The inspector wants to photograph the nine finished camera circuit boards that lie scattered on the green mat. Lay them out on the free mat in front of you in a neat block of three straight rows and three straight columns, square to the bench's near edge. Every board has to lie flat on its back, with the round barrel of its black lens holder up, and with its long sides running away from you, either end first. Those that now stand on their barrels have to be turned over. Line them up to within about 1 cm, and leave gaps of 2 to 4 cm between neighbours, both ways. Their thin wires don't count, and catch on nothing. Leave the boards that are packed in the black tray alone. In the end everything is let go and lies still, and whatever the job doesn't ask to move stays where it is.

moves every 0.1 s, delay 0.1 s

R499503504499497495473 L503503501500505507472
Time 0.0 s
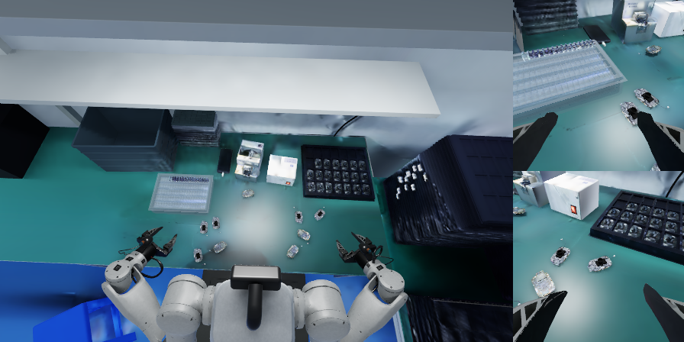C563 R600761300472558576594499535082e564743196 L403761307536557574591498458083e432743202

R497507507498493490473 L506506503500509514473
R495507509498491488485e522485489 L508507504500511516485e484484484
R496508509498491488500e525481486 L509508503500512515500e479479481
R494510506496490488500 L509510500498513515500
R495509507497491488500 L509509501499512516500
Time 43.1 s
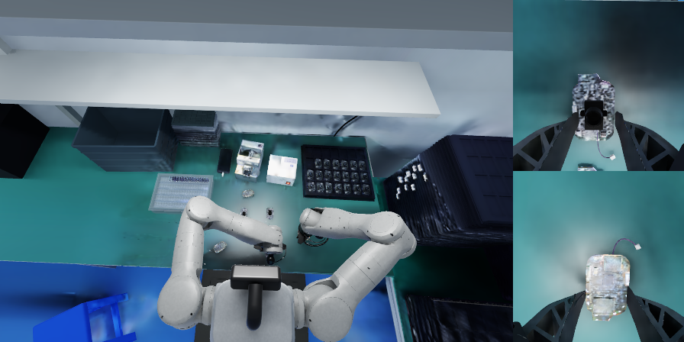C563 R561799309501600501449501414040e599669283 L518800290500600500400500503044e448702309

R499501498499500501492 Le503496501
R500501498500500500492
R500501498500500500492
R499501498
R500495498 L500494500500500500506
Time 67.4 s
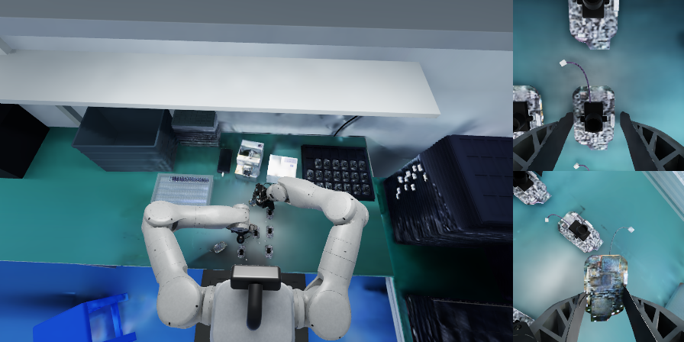C563 R499786347447584508447460575036e574675301 L484799312500600499400500504052e415696301

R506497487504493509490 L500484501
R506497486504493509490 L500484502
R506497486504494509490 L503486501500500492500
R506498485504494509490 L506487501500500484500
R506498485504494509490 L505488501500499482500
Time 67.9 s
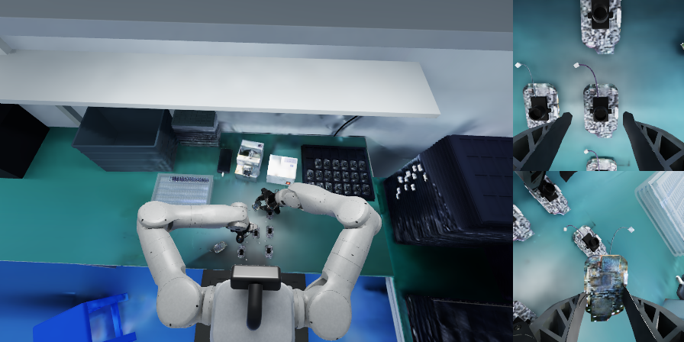C563 R502783342433573508446444563036e584677297 L486792312512599499401512504055e410693298

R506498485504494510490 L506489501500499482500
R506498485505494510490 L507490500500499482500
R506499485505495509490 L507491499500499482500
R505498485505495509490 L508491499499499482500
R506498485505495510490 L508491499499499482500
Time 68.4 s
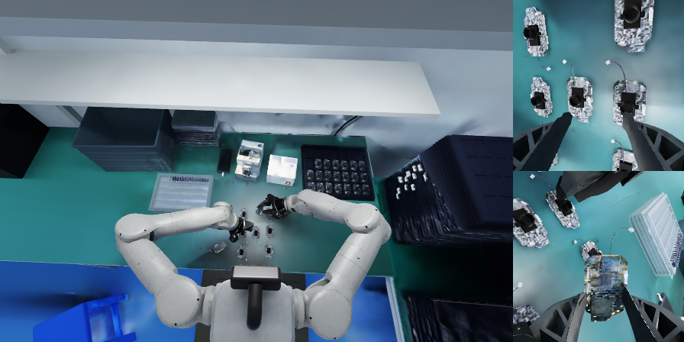C563 R504781336421561507450430552036e591680292 L491787312542591498409542504055e397693288

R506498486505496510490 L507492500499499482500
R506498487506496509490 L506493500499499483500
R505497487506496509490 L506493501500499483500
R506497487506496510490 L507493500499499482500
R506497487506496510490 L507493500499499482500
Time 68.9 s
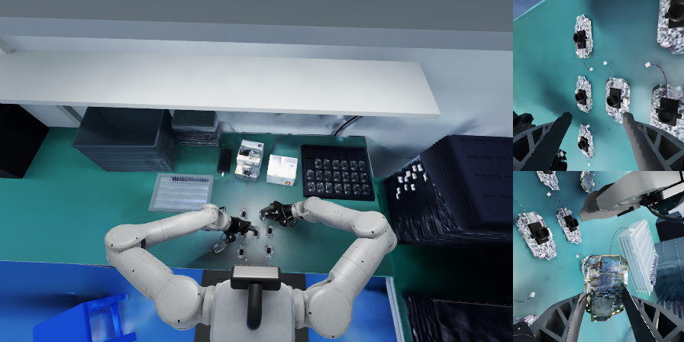C563 R507779329411546506460417538036e597686287 L497782311570571497429570504055e391696280

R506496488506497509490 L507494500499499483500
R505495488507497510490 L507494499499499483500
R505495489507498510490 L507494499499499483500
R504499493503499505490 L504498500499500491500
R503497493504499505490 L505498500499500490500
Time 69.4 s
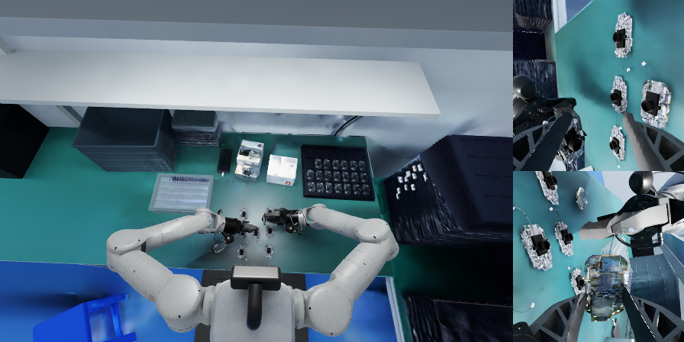C563 R510776323405530506472407525036e601693283 L501778310589545496455589501055e391702277

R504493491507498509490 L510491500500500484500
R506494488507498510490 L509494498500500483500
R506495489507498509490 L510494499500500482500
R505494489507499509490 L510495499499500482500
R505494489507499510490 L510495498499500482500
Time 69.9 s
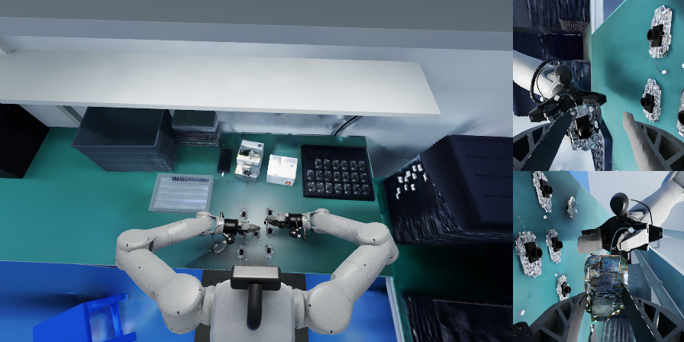C563 R512772318401513505488401510036e602697281 L506773310599514496487599501055e395709279

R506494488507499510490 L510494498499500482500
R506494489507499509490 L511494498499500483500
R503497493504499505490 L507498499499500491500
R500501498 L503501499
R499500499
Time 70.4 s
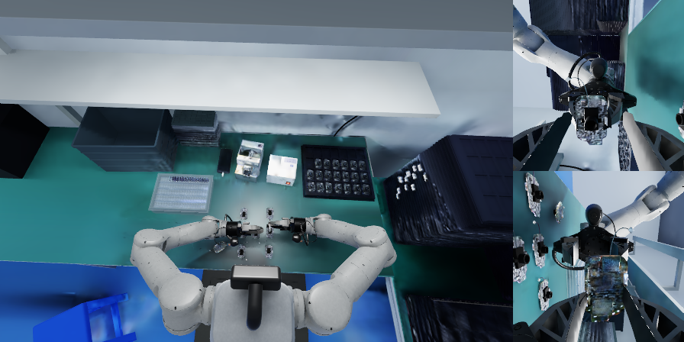C563 R515769315400501504499400500036e602701279 L510770309600492496508600499055e402717281

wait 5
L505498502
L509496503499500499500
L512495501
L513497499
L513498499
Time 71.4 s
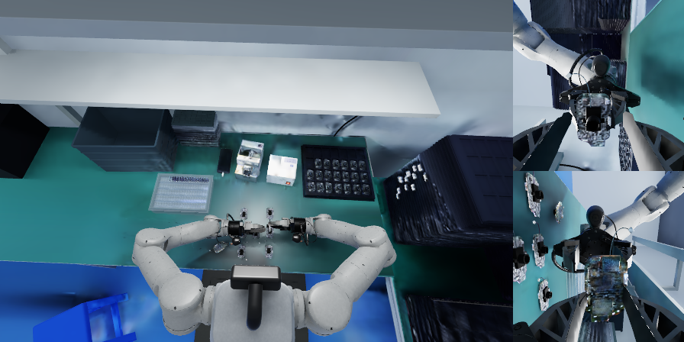C563 R515769314400501504499400500036e602701279 L513769310600491496509600498055e403718282

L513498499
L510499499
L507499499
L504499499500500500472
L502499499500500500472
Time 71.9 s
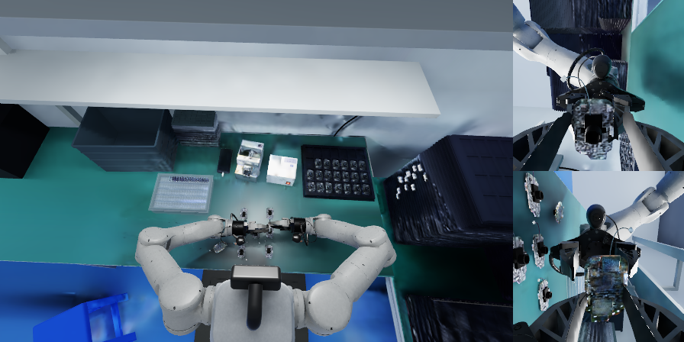C563 R514769314400500504500400500036e602701279 L517769310600491496509600498049e405719283

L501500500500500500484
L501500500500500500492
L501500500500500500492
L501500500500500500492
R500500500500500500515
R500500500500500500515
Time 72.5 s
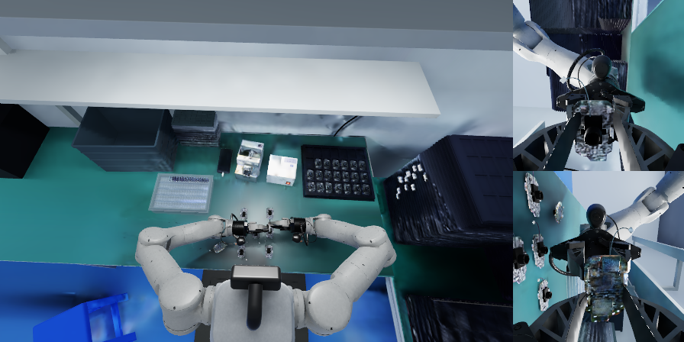C563 R514769314400500504500400500038e602701279 L518769310600491496509600498036e405719283

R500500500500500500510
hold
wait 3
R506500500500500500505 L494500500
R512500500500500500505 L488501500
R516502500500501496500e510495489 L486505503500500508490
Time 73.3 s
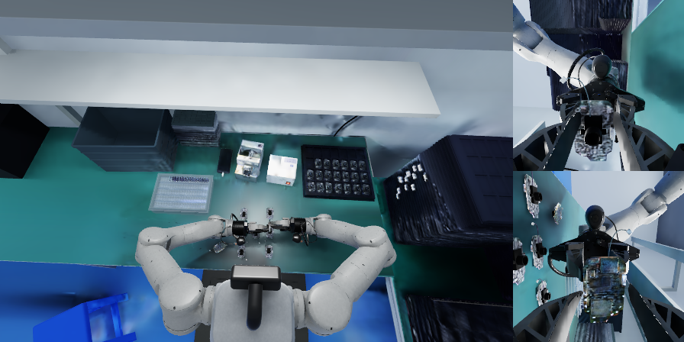C563 R515769314400500504500400500053e603700279 L517768310599491496509600498036e404718283

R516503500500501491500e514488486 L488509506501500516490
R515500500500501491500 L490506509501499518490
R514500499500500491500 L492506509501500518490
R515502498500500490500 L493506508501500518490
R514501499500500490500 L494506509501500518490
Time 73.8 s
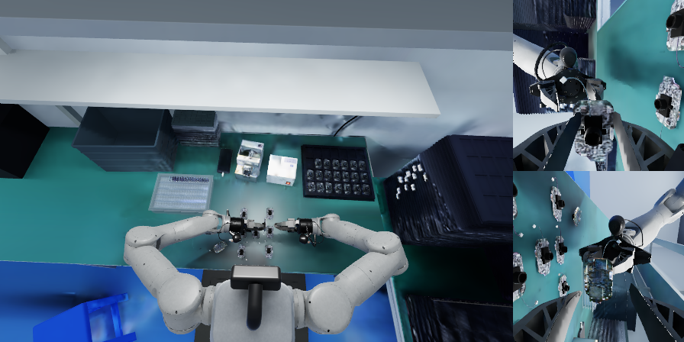C563 R523771313401515504485401501054e608695273 L512774313598520497480598499036e398710282

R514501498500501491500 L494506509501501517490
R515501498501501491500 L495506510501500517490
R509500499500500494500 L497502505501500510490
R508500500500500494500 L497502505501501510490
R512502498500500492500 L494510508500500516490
